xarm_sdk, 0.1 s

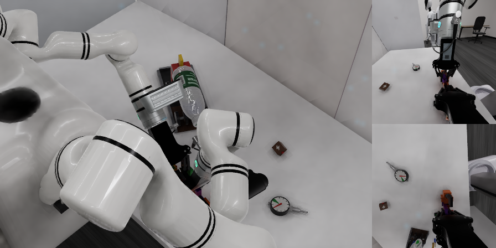R 279 -93 65, 10 33 -94, -98 21 -3, 17. L 278 -56 58, -15 -75 -64, -98 20 -1, 8. Camera -194 -531 1012, 47 46 -75, 70 -71 0
right.set_servo_cartesian([279.1, -93.2, 64.6, -178.4, 19.8, -101.7])
right.set_gripper_position(228)
left.set_servo_cartesian([277.7, -56.1, 57.8, -179.5, -50.1, -102.1])
left.set_gripper_position(108)

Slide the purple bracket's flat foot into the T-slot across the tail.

right.set_servo_cartesian([269.5, -91.7, 63.4, -179.0, 19.6, -101.7])
right.set_gripper_position(0)
left.set_servo_cartesian([277.8, -56.1, 57.9, -179.4, -50.1, -102.0])
left.set_gripper_position(0)
